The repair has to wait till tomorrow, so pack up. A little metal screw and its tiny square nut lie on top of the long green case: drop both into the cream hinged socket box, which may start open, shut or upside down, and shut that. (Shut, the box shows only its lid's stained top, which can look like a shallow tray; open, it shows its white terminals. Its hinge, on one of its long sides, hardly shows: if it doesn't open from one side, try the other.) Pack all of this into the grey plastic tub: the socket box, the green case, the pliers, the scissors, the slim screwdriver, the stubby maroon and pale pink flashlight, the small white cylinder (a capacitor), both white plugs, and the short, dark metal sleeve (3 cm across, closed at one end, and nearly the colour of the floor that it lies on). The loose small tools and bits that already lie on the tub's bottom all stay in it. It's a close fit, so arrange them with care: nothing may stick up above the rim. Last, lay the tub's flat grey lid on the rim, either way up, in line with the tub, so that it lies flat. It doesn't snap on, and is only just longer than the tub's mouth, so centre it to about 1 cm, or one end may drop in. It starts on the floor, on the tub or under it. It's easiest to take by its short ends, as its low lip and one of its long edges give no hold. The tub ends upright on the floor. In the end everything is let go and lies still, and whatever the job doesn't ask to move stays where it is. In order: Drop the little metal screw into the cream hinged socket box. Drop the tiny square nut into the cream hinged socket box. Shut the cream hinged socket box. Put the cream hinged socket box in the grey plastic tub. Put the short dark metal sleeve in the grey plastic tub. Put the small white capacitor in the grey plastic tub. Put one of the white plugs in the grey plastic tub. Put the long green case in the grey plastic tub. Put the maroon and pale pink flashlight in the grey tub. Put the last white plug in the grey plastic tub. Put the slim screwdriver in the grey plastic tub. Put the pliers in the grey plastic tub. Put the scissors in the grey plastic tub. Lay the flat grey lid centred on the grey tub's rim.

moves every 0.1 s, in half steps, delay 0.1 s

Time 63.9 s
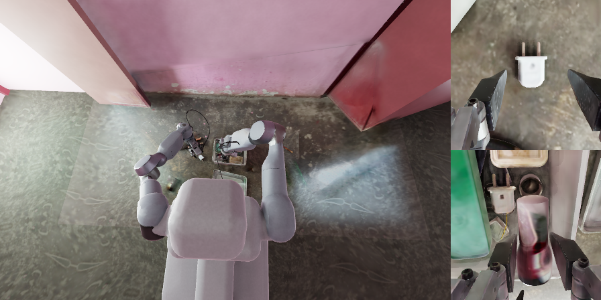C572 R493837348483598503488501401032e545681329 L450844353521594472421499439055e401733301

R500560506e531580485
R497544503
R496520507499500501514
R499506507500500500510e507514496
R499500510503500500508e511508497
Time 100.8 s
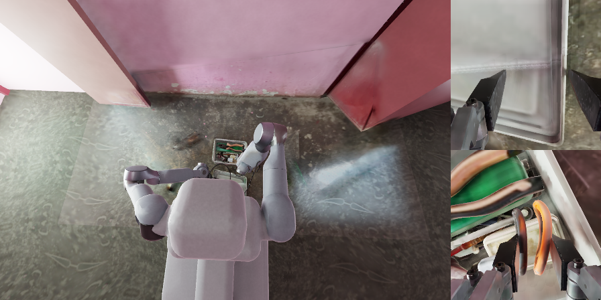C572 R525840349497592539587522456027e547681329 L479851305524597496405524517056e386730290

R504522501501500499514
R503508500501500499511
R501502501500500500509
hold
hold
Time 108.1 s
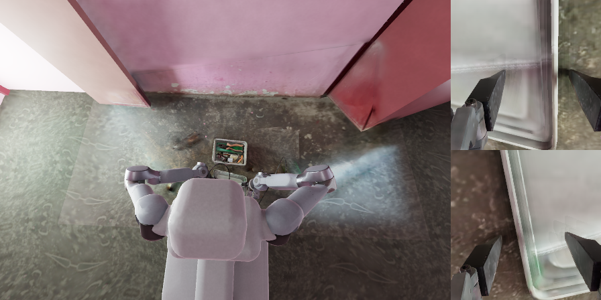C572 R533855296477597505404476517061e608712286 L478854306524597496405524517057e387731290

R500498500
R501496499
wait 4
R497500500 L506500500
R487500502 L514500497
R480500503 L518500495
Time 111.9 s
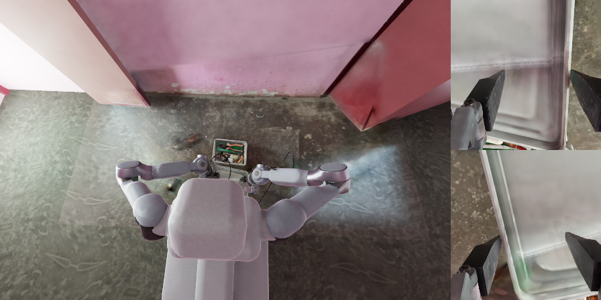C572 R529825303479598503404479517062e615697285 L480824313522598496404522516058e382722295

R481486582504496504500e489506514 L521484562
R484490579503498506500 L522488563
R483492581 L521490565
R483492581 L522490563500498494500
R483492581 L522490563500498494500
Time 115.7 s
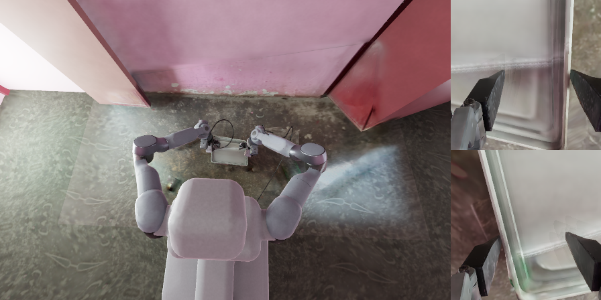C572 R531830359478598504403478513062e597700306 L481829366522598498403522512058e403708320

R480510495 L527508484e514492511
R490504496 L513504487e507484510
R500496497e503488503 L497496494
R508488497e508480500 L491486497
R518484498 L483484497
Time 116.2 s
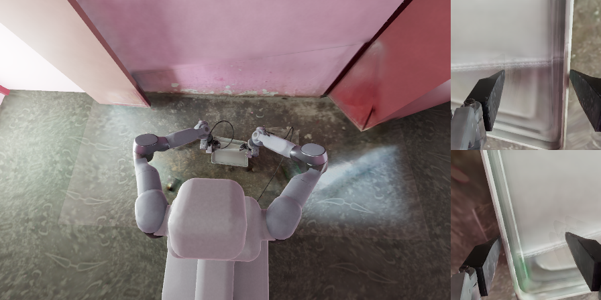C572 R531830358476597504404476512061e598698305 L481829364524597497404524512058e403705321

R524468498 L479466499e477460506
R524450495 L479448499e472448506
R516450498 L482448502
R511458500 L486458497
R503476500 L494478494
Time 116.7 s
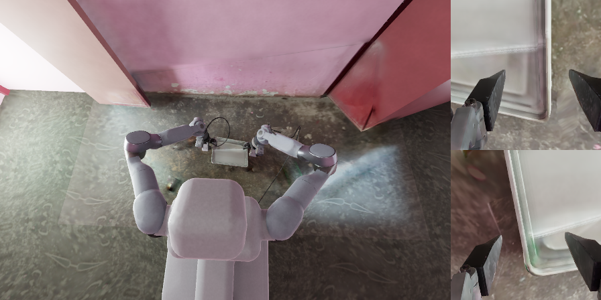C572 R537821357476597504404476512061e603693302 L476819365524597497404524512057e398698321

R499490501e499488504 L501492496e500488503
R496498499 L503500494
L503500494
L504498496
L504498496
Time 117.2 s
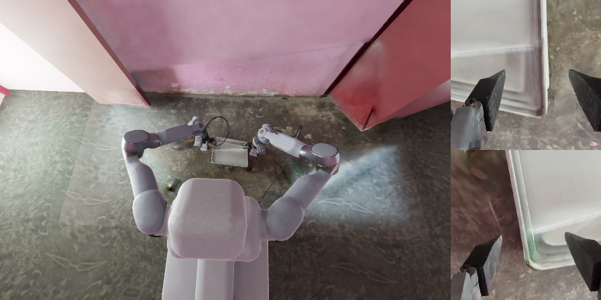C572 R538819357476597504404476512061e604690302 L475819365524597497404524512057e397696321

L503498497
hold
hold
hold
hold
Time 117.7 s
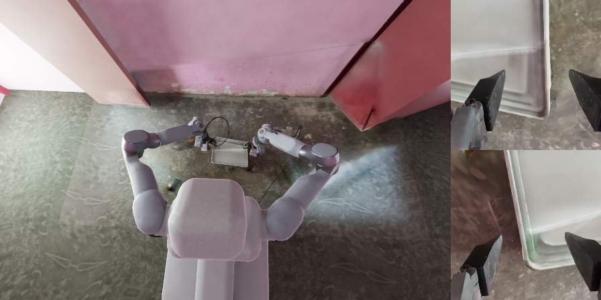C572 R537819357476597504404476512061e604690302 L476818365524597497404524512057e397696321

hold
hold
hold
hold
hold
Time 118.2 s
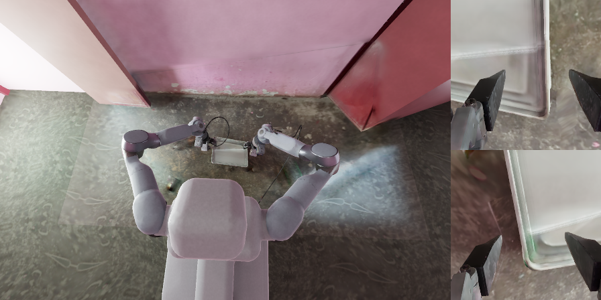C572 R537819357476597504404476512061e604690302 L476818365524597497404524512057e397696321

hold
hold
hold
hold
hold
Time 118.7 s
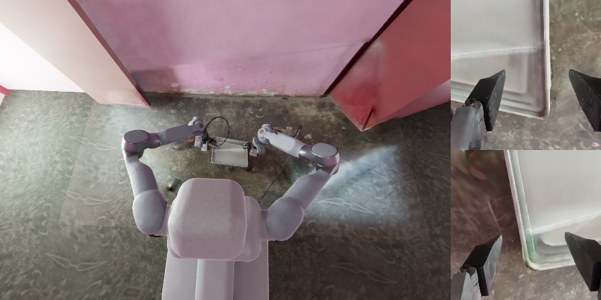C572 R537819357476597504404476512061e604690302 L475818365524597497404524512057e397695321

done
